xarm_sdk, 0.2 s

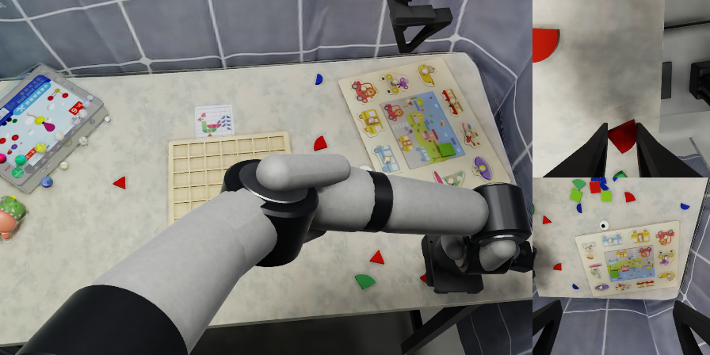R 483 -175 334, -1 -1 -100, 100 -3 -1, 89. L 231 -237 37, -1 -1 -100, -99 13 1, 22. Camera 19 56 837, 46 -6 -89, -13 -99 0
right.set_servo_cartesian([483.1, -175.2, 333.9, -179.7, 0.5, 88.2])
right.set_gripper_position(844)
left.set_servo_cartesian([230.6, -237.4, 36.9, 179.3, -0.4, -97.6])
left.set_gripper_position(209)

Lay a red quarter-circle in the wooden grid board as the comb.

right.set_servo_cartesian([481.8, -176.4, 331.2, -179.7, 0.7, 88.4])
right.set_gripper_position(843)
left.set_servo_cartesian([231.0, -236.4, 37.8, 179.3, 0.3, -97.5])
left.set_gripper_position(166)
